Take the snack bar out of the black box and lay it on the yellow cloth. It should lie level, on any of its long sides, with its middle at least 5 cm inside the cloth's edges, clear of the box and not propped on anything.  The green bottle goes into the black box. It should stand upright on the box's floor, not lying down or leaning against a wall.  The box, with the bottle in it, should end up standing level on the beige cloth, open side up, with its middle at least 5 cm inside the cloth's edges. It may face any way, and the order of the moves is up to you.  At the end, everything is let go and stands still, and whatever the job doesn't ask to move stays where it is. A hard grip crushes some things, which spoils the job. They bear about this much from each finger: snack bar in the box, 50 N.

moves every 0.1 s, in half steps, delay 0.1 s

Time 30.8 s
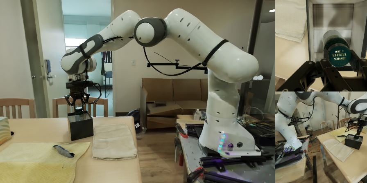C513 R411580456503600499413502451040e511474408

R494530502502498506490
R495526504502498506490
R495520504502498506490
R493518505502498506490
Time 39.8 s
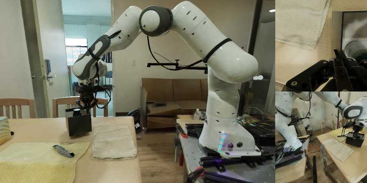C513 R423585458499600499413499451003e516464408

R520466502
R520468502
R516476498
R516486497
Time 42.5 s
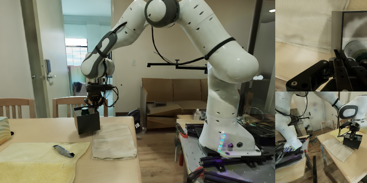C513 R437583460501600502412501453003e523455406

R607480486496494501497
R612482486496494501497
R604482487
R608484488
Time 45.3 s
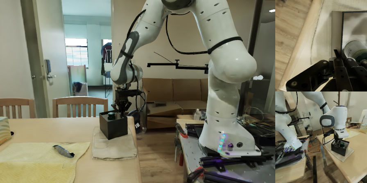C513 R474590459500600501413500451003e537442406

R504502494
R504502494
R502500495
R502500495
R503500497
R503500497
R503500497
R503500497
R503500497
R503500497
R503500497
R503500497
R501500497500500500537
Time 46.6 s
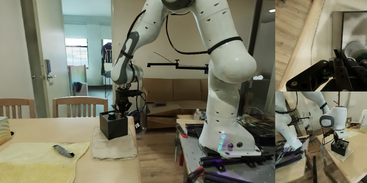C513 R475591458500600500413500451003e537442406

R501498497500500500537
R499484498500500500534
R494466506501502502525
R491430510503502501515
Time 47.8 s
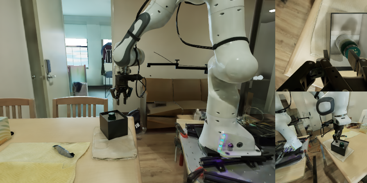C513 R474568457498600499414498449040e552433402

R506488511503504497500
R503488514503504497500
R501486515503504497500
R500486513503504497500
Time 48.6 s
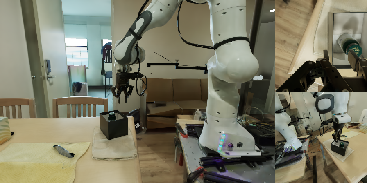C513 R475566458500600500413500451040e554432402

hold
R499504503
R501504502
R501504502
R501504502
R499504503
R499504503
R499504503
R499504503
hold
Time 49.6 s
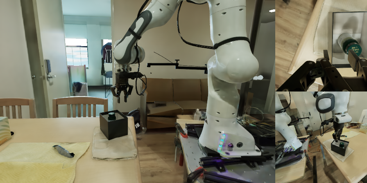C513 R475566458500600500413500451040e554432402

hold
hold
hold
hold
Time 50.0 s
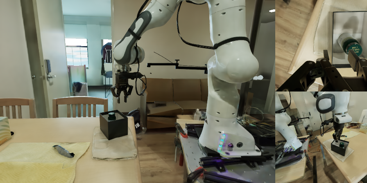C513 R475566458500600500413500451040e554432402

hold
hold
hold
hold
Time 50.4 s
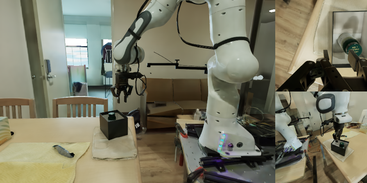C513 R475566458500600500413500451040e554432402

hold
hold
hold
hold
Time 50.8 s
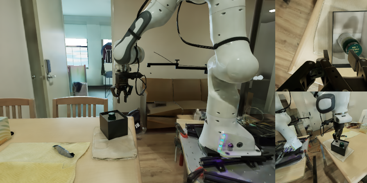C513 R475566458500600500413500451040e554432402

hold
hold
hold
hold
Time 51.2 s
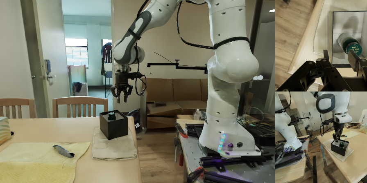C513 R475566458500600500413500451040e554432402

done
